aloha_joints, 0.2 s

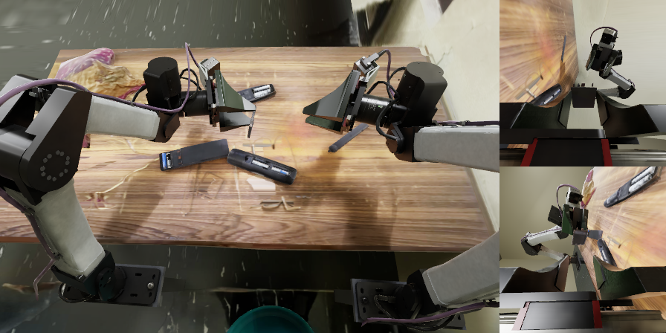R joints 6 103 46 41 -63 57, 357 -106 163, 34 93 -13, 25 -22 -94, 52. L joints -16 117 57 44 61 -72, 372 32 138, 21 -97 -13, -4 -14 99, 52. Camera 12 -14 628, 42 6 -91, 6 -100 -4
[-0.277, 2.048, 0.994, 0.777, 1.065, -1.257, 0.60, 0.105, 1.790, 0.795, 0.715, -1.097, 1.003, 0.60]

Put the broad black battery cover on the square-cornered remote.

[-0.212, 1.701, 0.928, 0.163, 0.878, -0.561, 0.38, 0.099, 1.628, 0.905, 0.053, -0.885, 0.263, 0.52]
